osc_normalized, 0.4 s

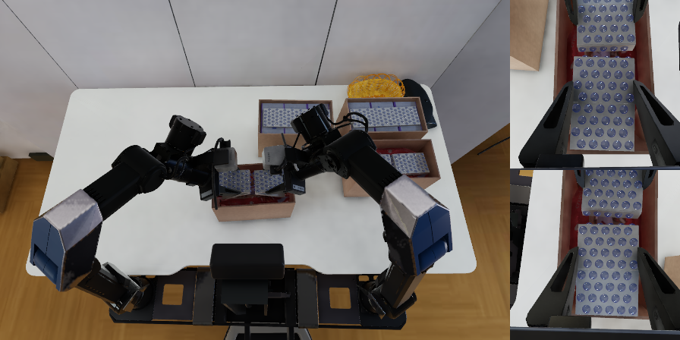R 248 -33 173, -6 70 -71, 99 10 1, 55. L 245 48 174, 8 -71 -70, -100 -9 -2, 56. Camera -12 -16 861, 38 2 -92, 2 -100 -2

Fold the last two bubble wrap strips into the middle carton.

[0.002, 0.004, -0.099, 0.000, 0.000, 0.000, 0.09, 0.004, -0.007, -0.093, 0.001, 0.001, 0.000, 0.08]
